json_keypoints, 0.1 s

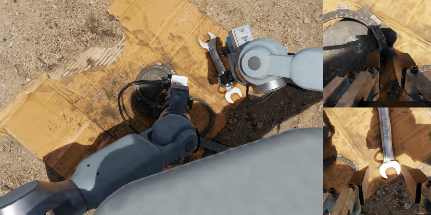R 340 -243 115, 17 0 -99, 1 -100 0, 45. L 379 -104 46, 55 -21 -81, -42 -90 -5, 17. Camera 97 29 1208, 20 -7 -98, -31 -95 0
{"right": {"points": [319.6, -243.0, 233.3, 339.1, -210.5, 114.9, 339.9, -275.6, 115.0]}, "left": {"points": [313.8, -78.0, 142.8, 371.7, -120.4, 44.9, 387.3, -87.2, 46.6]}}

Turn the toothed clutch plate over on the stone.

{"right": {"points": [319.6, -243.2, 233.3, 339.1, -210.2, 114.9, 339.9, -276.3, 115.0]}, "left": {"points": [314.1, -78.3, 136.7, 375.4, -113.1, 39.1, 383.9, -95.0, 40.0]}}
